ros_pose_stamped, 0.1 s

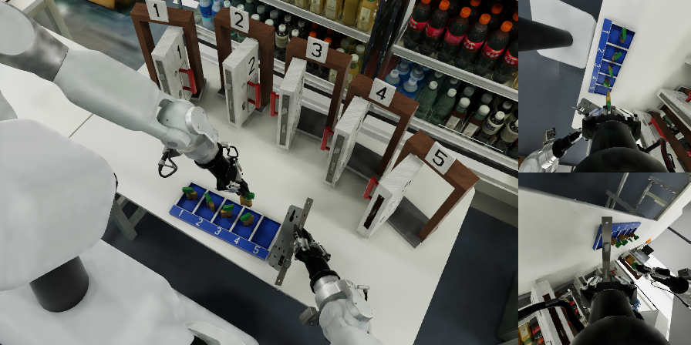R 420 -209 141, 64 66 -39, -37 72 59, 20. L 421 -57 182, 15 -46 -88, 95 32 0, 9. Camera -13 -343 1179, 44 25 -86, 50 -87 0
right_pose: {position: {x: 0.4202, y: -0.2089, z: 0.1410}, orientation: {x: -0.042, y: 0.833, z: 0.375, w: 0.405}}
right_gripper: {position: 0.0200}
left_pose: {position: {x: 0.4215, y: -0.0570, z: 0.1816}, orientation: {x: 0.563, y: 0.788, z: -0.146, w: 0.202}}
left_gripper: {position: 0.0089}

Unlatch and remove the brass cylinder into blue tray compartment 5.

right_pose: {position: {x: 0.4218, y: -0.2120, z: 0.1446}, orientation: {x: -0.014, y: 0.826, z: 0.395, w: 0.401}}
right_gripper: {position: 0.0000}
left_pose: {position: {x: 0.4206, y: -0.0628, z: 0.1793}, orientation: {x: 0.562, y: 0.789, z: -0.147, w: 0.202}}
left_gripper: {position: 0.0000}
